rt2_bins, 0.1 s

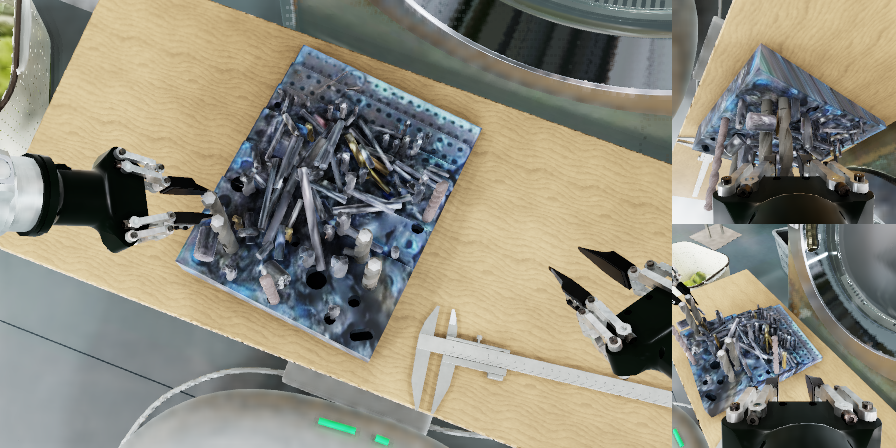R 382 -111 510, 41 58 -71, 81 -59 -1, 29. L 346 219 397, 36 -61 -71, 86 51 -1, 22. Camera 202 34 1221, 20 7 -98, 34 -94 0

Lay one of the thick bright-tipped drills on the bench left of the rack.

0 128 128 128 128 128 128 178 128 128 128 128 128 128 255
